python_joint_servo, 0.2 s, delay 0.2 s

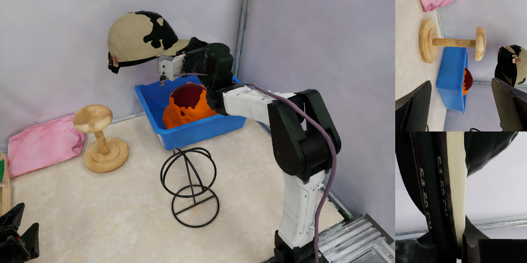R joints 3 104 78 35 -5 -89, 582 -306 368, 98 12 14, -14 -3 99, 9. L joints -7 61 7 45 -2 -91, 324 239 163, 99 -8 -15, 15 -1 99, 69. Camera -114 -7 736, 65 -30 -70, -42 -91 -1
right.servo_j([0.045, 1.824, 1.356, 0.618, -0.088, -1.556])
right.gripper.move(0.009)
left.servo_j([-0.119, 1.067, 0.124, 0.793, -0.032, -1.587])
left.gripper.move(0.069)

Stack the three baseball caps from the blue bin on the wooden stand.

right.servo_j([0.277, 1.782, 1.334, 0.627, 0.329, -1.606])
right.gripper.move(0.000)
left.gripper.move(0.070)
